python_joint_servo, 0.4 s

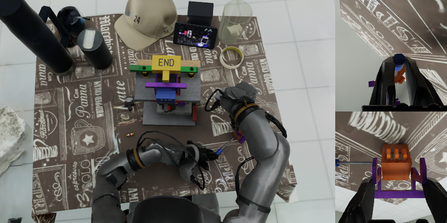R joints -106 -43 119 27 64 69 57, 288 -212 89, -22 -21 -95, 68 -73 0, 53. L joints -45 20 -55 -6 78 -44 -31, 196 -131 39, 7 -80 -59, 58 52 -63, 11. Camera 103 1 873, 27 2 -96, 1 -100 -2
right.servo_j([-1.853, -0.756, 2.077, 0.478, 1.122, 1.212, 0.999])
right.gripper.move(0.053)
left.servo_j([-0.777, 0.350, -0.955, -0.110, 1.366, -0.760, -0.541])
left.gripper.move(0.011)

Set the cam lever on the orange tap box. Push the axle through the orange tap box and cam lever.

right.servo_j([-1.811, -0.739, 2.061, 0.498, 1.132, 1.210, 0.970])
right.gripper.move(0.012)
left.gripper.move(0.000)
